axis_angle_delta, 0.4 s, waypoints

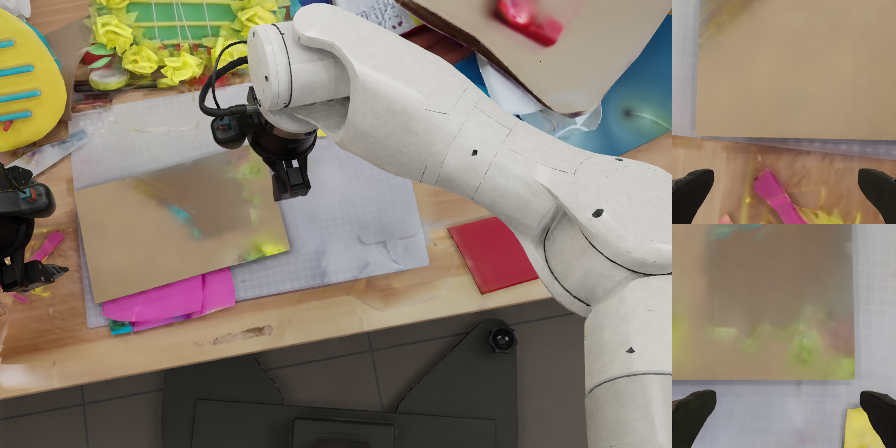R 419 79 58, -8 24 -97, 96 27 -1, 82. L 325 354 58, 6 -20 -98, -96 -28 0, 82. Camera 142 -3 893, 23 1 -97, 0 -100 -1

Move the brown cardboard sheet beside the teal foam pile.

right position: 0.8 -0.9 -0.1; rotation: -0.89 -0.46 0.00 2.5
left rotation: -0.18 0.98 -0.12 0.1
